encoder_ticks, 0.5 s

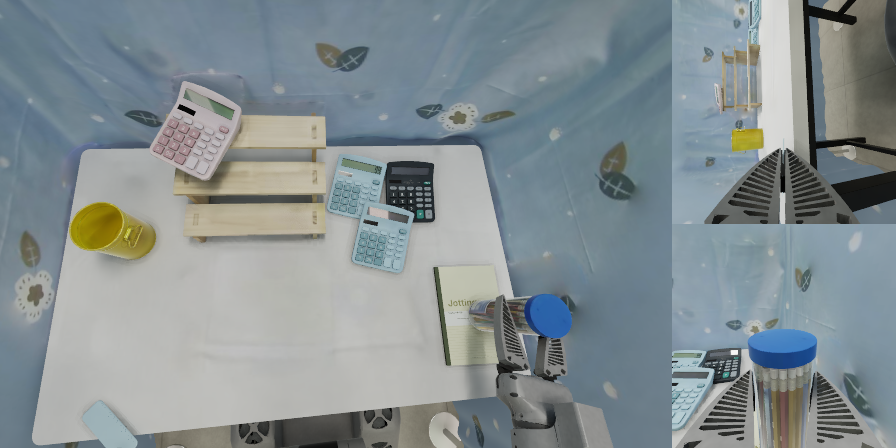R joints -110 3 10 -127 10 7 -7, 361 -383 148, 92 -29 -25, -30 -95 0, 76. L joints 120 33 0 -89 65 -3 54, 158 354 24, 95 -13 -29, -29 4 -96, 2. Camera 393 -4 663, 27 -9 -96, -7 -99 8
802,2080,2160,598,2158,2131,1964,76,3413,2418,2046,1030,2790,2013,2662,2

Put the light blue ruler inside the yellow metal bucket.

802,2080,2160,598,2158,2131,1964,70,3457,2400,2001,977,2800,2001,2636,0
